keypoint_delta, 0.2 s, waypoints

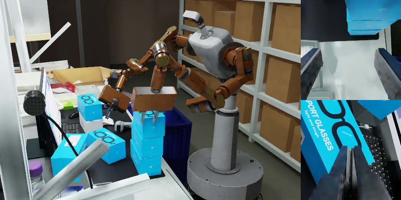R -221 628 1476, -28 60 -75, -82 -56 -13, 0. L -7 490 1119, -17 92 34, 96 7 27, 40. Camera 1279, 0 34 94, 100 0 0

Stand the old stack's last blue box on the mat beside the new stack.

R464533523506508505500502501 L499500503505501498498501492
